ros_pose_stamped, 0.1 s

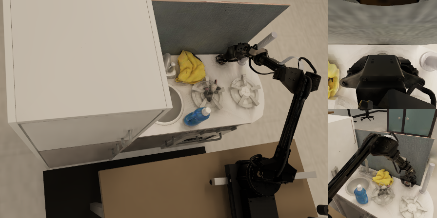R 460 -70 23, 30 3 -95, 12 -99 0, 49. Camera -9 498 850, 28 -33 -90, -8 -94 32
pose: {position: {x: 0.4600, y: -0.0701, z: 0.0227}, orientation: {x: -0.986, y: -0.059, z: -0.154, w: 0.007}}
gripper: {position: 0.0493}

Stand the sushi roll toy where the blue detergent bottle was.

pose: {position: {x: 0.4595, y: -0.0699, z: 0.0246}, orientation: {x: -0.987, y: -0.058, z: -0.151, w: 0.011}}
gripper: {position: 0.0503}
